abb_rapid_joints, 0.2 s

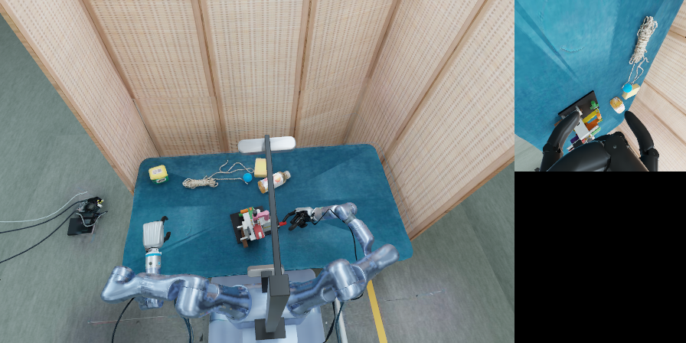R joints 24 -97 82 -84 -101 -63 49, 341 -122 126, -23 97 0, 69 17 -71, 89, tips -42 82 132, -51 153 137, -52 87 95, -55 85 65, -70 83 53. L joints -15 -72 11 -93 74 107 9, 332 409 206, 53 -50 -69, 82 7 57, 51, tips 25 94 124, 45 132 141, 38 76 82, 48 74 63, 62 70 51. Camera -181 36 1406, 54 -2 -84, -6 -100 -1
T_ROB_R: MoveAbsJ [24.1,-97.5,81.8,-84.0,-101.5,-63.4,49.0], vmax, fine, tool0;
T_ROB_R: g_MoveTo 88.6;
T_ROB_R: Set_thumb [-41.6,81.9,131.6];
T_ROB_R: Set_index [-51.0,152.9,136.6];
T_ROB_R: Set_middle [-52.4,86.8,94.9];
T_ROB_R: Set_ring [-55.1,84.6,64.8];
T_ROB_R: Set_little [-70.4,82.7,53.1];
T_ROB_L: MoveAbsJ [-14.7,-72.3,11.1,-93.1,73.6,106.6,9.3], vmax, fine, tool0;
T_ROB_L: g_MoveTo 51.3;
T_ROB_L: Set_thumb [24.6,94.3,124.2];
T_ROB_L: Set_index [44.9,132.1,140.5];
T_ROB_L: Set_middle [38.2,75.8,82.4];
T_ROB_L: Set_ring [48.3,74.5,63.2];
T_ROB_L: Set_little [62.4,70.3,51.2];

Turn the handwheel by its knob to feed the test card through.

T_ROB_R: MoveAbsJ [22.1,-98.9,80.6,-84.1,-102.4,-62.1,47.5], vmax, fine, tool0;
T_ROB_R: g_MoveTo 94.0;
T_ROB_R: Set_index [-51.1,152.6,136.6];
T_ROB_L: g_MoveTo 52.6;
T_ROB_L: Set_thumb [24.5,94.5,123.8];
T_ROB_L: Set_index [44.9,131.5,140.5];
T_ROB_L: Set_little [62.3,70.3,51.1];
